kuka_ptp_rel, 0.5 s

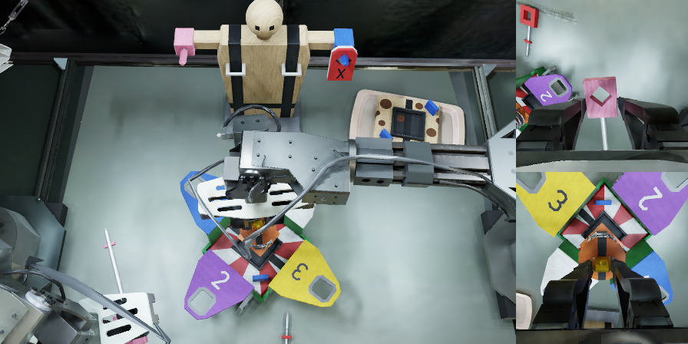R joints -4 30 -27 0 88 81, 25 28 154, 0 -3 -100, -10 99 -3, 19. L joints -32 -14 31 8 66 39, -123 201 160, 5 -17 -98, -27 94 -18, 37. Camera -176 27 808, 40 0 -92, 2 -100 0

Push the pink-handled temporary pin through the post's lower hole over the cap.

R: PTP_REL {A1 0.02, A2 -0.05, A3 0.11, A4 0.00, A5 -0.11, A6 0.02}
R: GRIP(0.0)
L: PTP_REL {A1 1.25, A2 7.74, A3 -6.86, A4 -3.92, A5 3.23, A6 8.40}
L: GRIP(0.0)
